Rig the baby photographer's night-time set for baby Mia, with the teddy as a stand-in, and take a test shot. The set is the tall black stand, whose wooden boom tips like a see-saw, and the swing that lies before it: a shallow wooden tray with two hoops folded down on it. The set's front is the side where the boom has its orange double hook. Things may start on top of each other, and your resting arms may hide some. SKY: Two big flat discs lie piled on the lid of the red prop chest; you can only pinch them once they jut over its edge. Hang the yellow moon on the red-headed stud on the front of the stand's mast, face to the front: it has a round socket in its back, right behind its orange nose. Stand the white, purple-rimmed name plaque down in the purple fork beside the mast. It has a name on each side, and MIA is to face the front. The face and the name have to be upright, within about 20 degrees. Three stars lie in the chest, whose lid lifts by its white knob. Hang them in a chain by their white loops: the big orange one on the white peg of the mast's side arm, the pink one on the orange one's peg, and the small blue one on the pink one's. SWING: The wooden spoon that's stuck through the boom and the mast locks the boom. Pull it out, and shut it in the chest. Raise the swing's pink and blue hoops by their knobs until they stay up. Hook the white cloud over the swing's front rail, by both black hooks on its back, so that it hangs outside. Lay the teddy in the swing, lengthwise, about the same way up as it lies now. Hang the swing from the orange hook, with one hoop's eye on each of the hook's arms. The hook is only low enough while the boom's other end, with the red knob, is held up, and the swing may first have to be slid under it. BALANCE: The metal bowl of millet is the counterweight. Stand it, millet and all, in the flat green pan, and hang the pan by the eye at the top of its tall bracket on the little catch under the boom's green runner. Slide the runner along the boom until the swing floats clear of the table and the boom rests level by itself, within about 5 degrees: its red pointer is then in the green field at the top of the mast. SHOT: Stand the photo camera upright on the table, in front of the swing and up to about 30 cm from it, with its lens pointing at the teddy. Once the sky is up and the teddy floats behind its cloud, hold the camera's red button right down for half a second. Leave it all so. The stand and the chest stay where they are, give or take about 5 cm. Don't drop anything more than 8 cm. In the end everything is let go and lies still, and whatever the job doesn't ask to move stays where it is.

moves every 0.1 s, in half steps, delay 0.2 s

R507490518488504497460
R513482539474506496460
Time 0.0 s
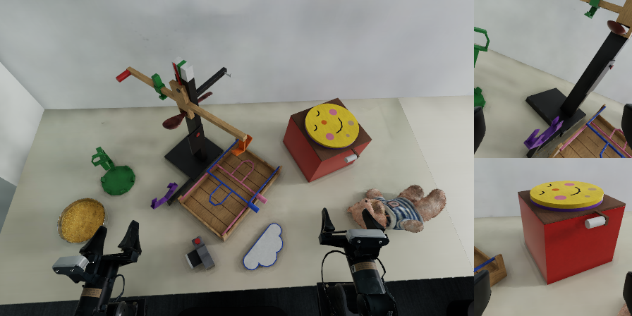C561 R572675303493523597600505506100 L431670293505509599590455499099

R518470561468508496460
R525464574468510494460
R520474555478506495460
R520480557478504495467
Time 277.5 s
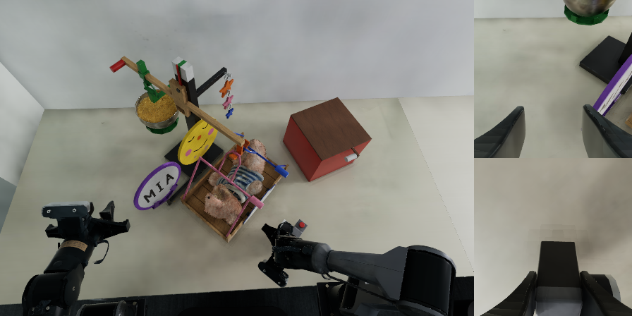C561 R539708293523595522424504565030 L423660302494552585600503506040

hold
hold
hold
R500510500502504496490
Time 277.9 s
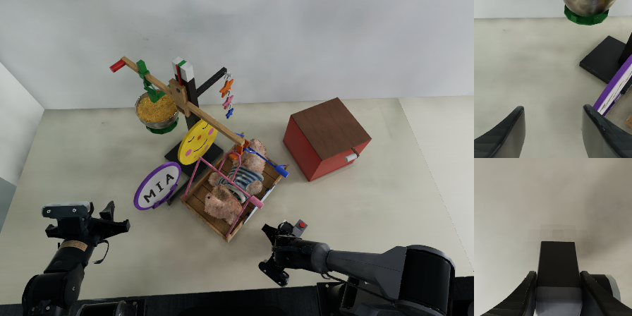C561 R539708293524595522424505564030 L423660302494552585600503506040

R500520500502506496490
R498522500502508496490
R494516498
R490514497502504502490
R488516497502504502490
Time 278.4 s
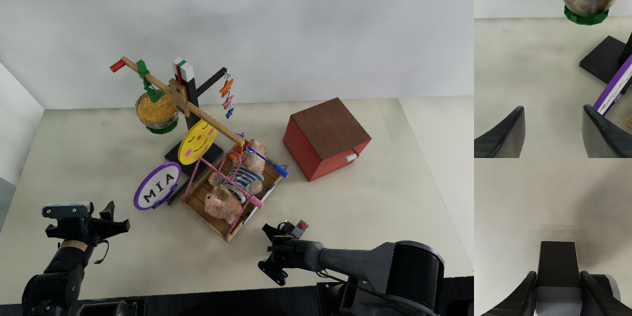C561 R540710293528593521426507567030 L423660302494552585600503506040

R488518497502506502490
R488518497502506500490
R488516497
R488510499
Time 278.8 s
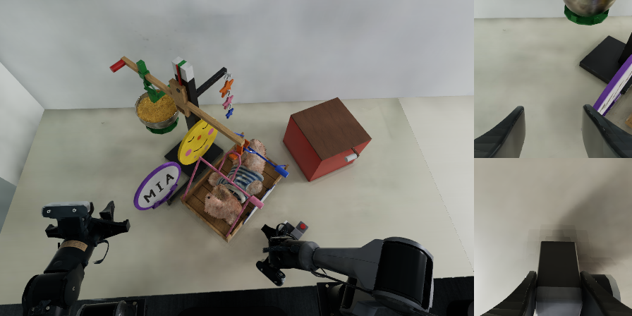C561 R540713293531593521428508569030 L423660302494552585600503506040

R488504499
R488500499
R488502499
R488502499502500504524
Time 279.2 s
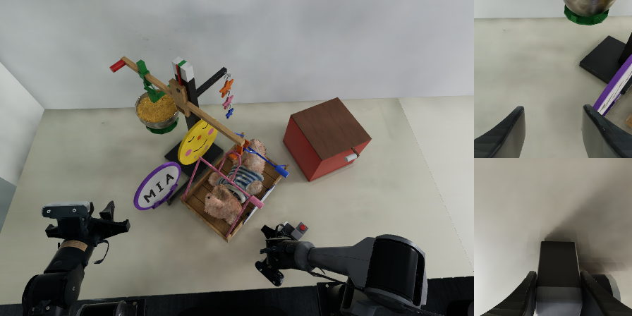C561 R540714293532592521429509570030 L423660302494552585600503506040

R488502499502500504524
R488500499502500504519
R492500499
R496502498
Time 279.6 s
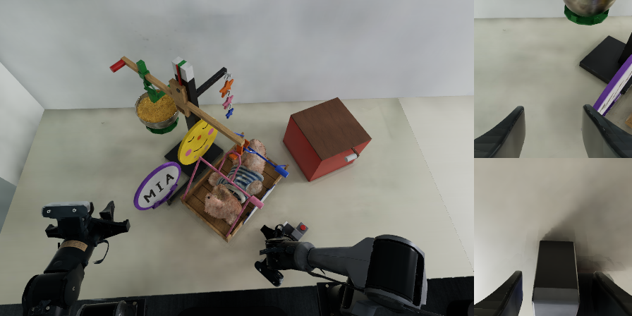C561 R539714293531592522429508570052 L423660302494552585600503506040

R498502498
hold
hold
hold
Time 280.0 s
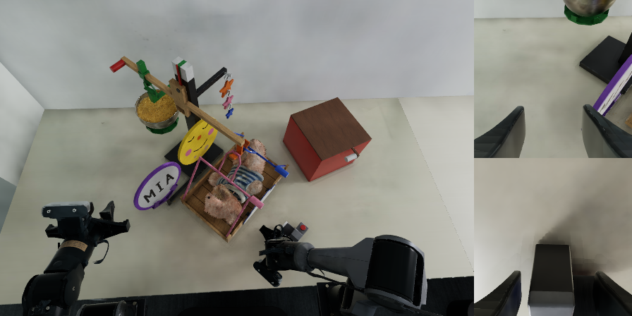C561 R538714293530593522429507570053 L423660302494552585600503506040

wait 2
R495474492
R487446485
R495420482500504506460
R509408479497508510460
R543408487495518520463
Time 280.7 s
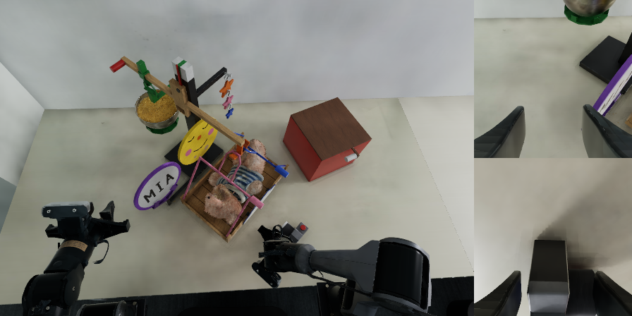C561 R537710292529593523428505570045 L423660302494552585600503506040

R566412496494526530482
R571434517492534532500
R566460530488536527500
R553496544480538523500
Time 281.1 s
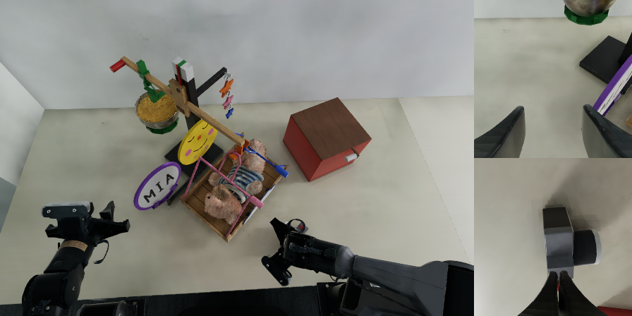C561 R542695292518596520436496577000 L423660302494552585600503506040

R539518553476540524500
R516542557474536524500
R502558556472534522500
R497540538483520515500
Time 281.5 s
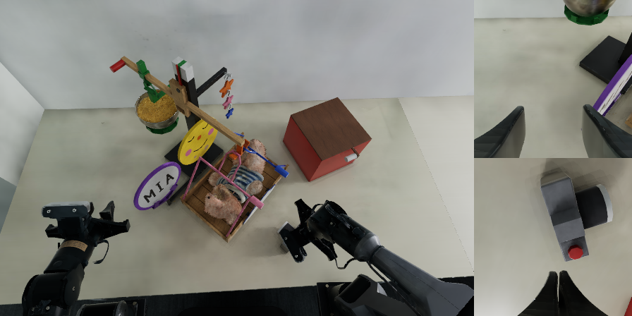C561 R553694299510599504457500590000 L423660302494552585600503506040

R495518520493510510500
R495502508500504506500
R498498504
R498498504
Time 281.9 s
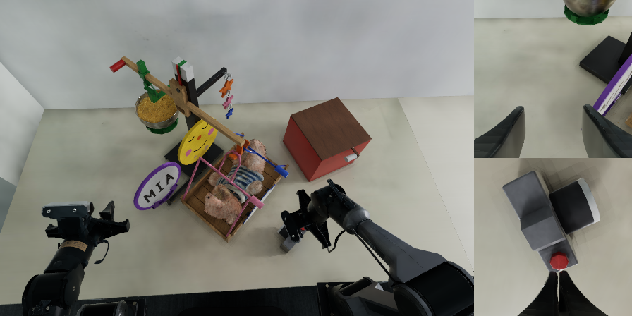C561 R553701305503600495467506594000 L423660302494552585600503506040

R498498502
hold
hold
hold
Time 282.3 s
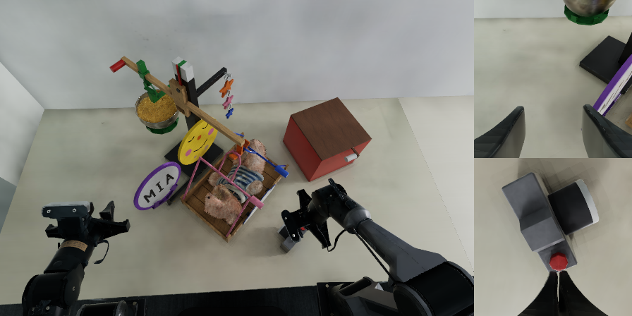C561 R553701305502600494468506595000 L423660302494552585600503506040

hold
R500512502
R500524502
R500522500
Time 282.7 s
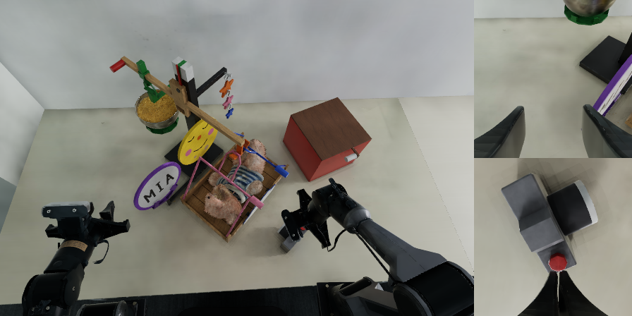C561 R553701305501600494468506595000 L423660302494552585600503506040

R502526494
R503526490
R503522490
R503520490
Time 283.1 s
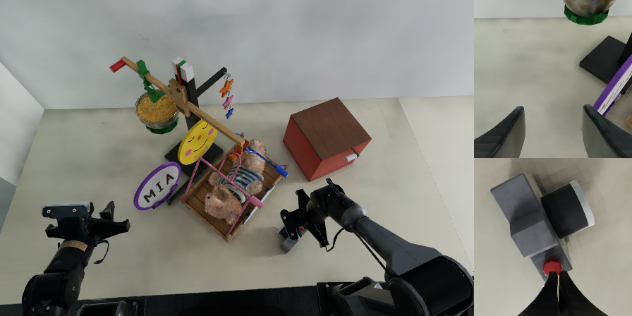C561 R552703306501600495468505595000 L423660302494552585600503506040

R505522490
R505518488
R505518488
R505520488
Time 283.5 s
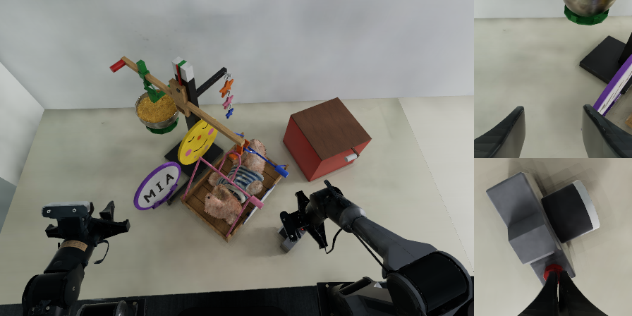C561 R553706306501600495468505595000 L423660302494552585600503506040

R505518488
R505514490
R505510488
R505510488
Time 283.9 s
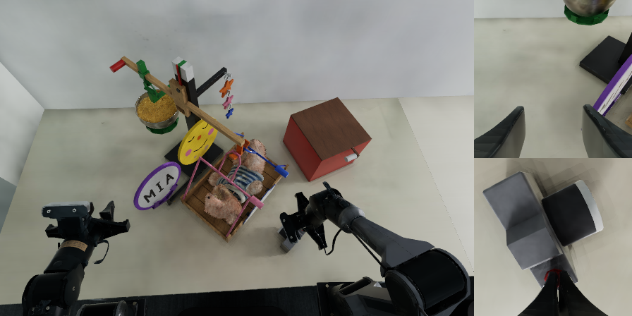C561 R553708306501600496468504595000 L423660302494552585600503506040

R505510488
R505510488
R505510490
R505510490
R505510488
R505510488
R505510490
R505510490
R505510488
R505510488
R505510490
R505510490
R505510488
R505510488
R505510490
R503488490
R503464492
R502444496500504500540
R502430498500506502540
R510428503511526509538
R516428505519544513518
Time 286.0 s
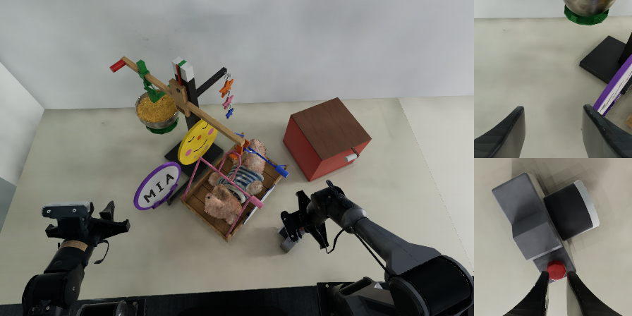C561 R553703306501600495469505595022 L423660302494552585600503506040

R518432505527558518505
R520436505527562520500
R520442503527564522500
R518446503526564524500
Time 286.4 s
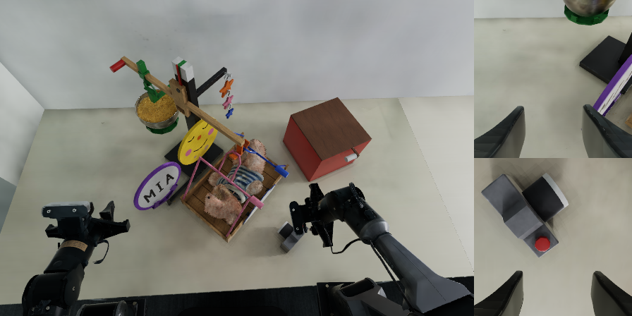C561 R555691307493599508491491599050 L423660302494552585600503506040

R518448503526564526500
R518448507528562528500
R517448511530562530500
R517448511530562530500
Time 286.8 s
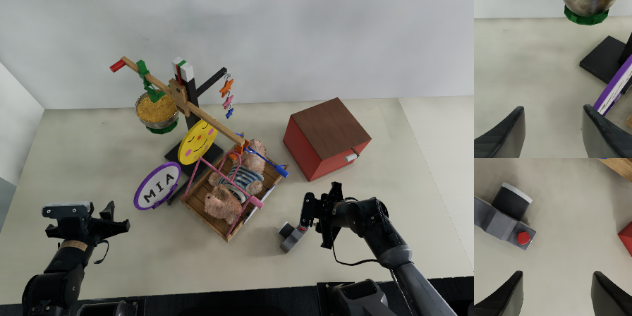C561 R559683307487596526527478594050 L423660302494552585600503506040

R519446511530560532500
R521446511532560534500
R525446512532558536500
R525446512532558536500
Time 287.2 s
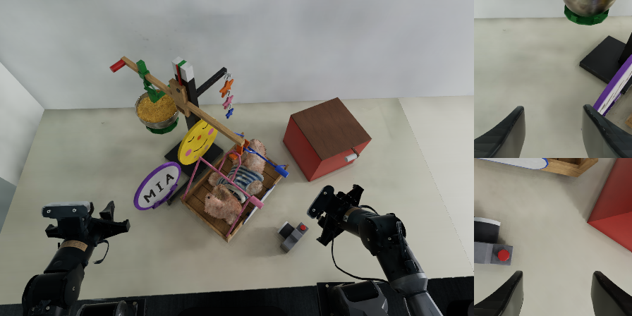C561 R562675308484587546561472574050 L423660302494552585600503506040

R527444512532556538500
R527444510533556540500
R531444510533554540500
R531444510533552542500
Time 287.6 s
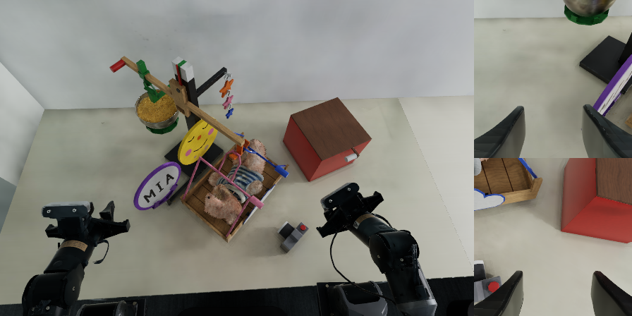C561 R565667309485575565586478546050 L423660302494552585600503506040

R532444508533546540500
R530448506530542536500
R518464503520528525500
R508480503513514515500
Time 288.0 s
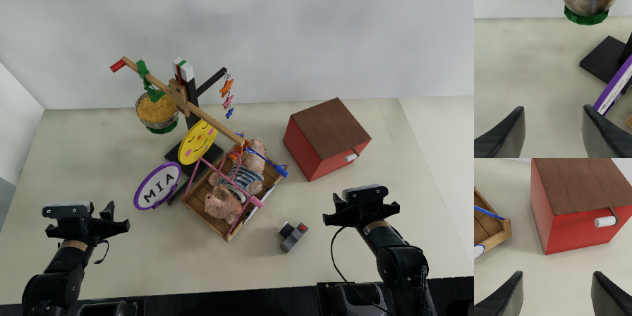C561 R570659310491560580598493516050 L423660302494552585600503506040

R504488500508506505500
R502492500
R502492498
R502492498
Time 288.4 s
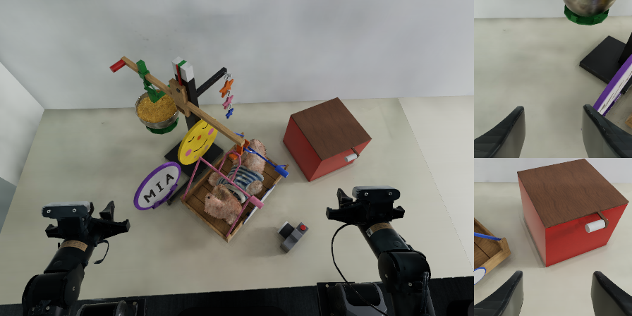C561 R571657311494555583600501507050 L423660302494552585600503506040

R500494500
hold
hold
hold
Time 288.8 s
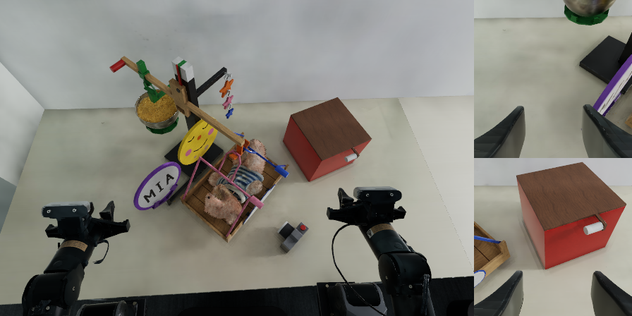C561 R572656311494553584600501506050 L423660302494552585600503506040

hold
hold
hold
hold
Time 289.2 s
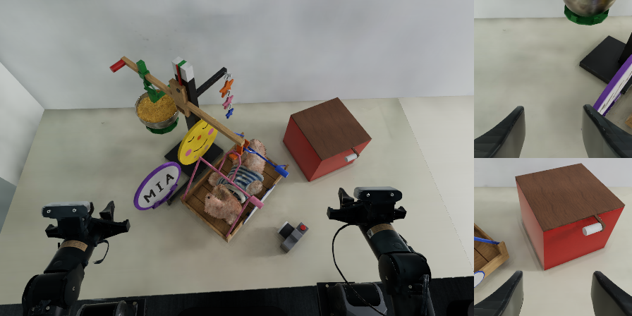C561 R572656311495553585600501506050 L423660302494552585600503506040

hold
hold
hold
hold
